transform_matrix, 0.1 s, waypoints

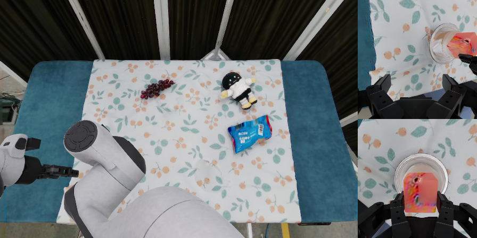R 357 206 132, -1 0 -100, 77 -64 -1, 47. L 303 368 161, 3 -42 -91, 8 -91 42, 85. Camera 253 5 865, 36 2 -93, 7 -100 0
right matrix: 0.644 0.765 -0.005 0.357 0.765 -0.644 0.004 0.206 0.000 -0.006 -1.000 0.132; gripper: 0.047
left matrix: 0.996 0.083 0.030 0.303 0.088 -0.906 -0.415 0.368 -0.007 0.416 -0.909 0.161; gripper: 0.085

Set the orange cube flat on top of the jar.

right matrix: 0.647 0.763 -0.004 0.356 0.763 -0.647 0.005 0.205 0.001 -0.006 -1.000 0.123; gripper: 0.007
left matrix: 0.996 0.078 0.030 0.304 0.084 -0.909 -0.409 0.368 -0.005 0.410 -0.912 0.161
